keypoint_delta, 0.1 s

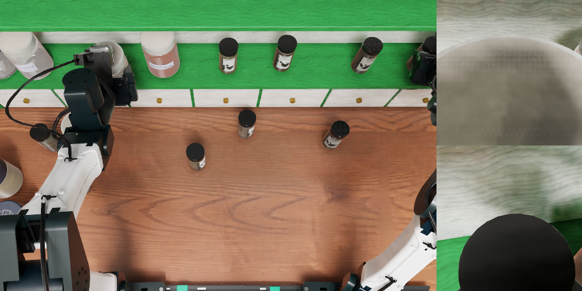R 492 736 513, 7 45 89, 100 1 -9, 43. L -239 700 450, 0 38 93, 100 0 0, 80. Camera 906, 0 93 36, 100 0 0

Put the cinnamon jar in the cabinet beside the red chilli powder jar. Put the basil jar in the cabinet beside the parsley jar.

R500500506488501503521500498 L503503531488489503515489503
